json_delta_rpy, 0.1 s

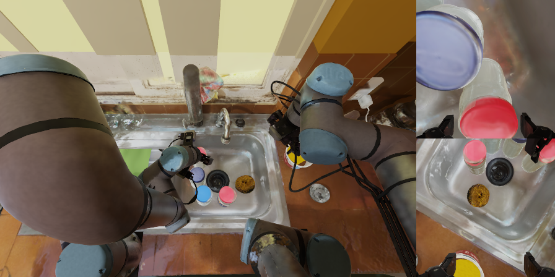R 345 -260 178, 3 -5 -100, 87 50 0, 88. L 388 27 -35, 41 -24 -88, 50 87 0, 87. Camera 75 3 754, 44 -2 -90, -1 -100 1

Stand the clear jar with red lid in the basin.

{"left": {"position": {"x": -4.0, "y": 11.5, "z": 17.0}, "grip": 1.00}}
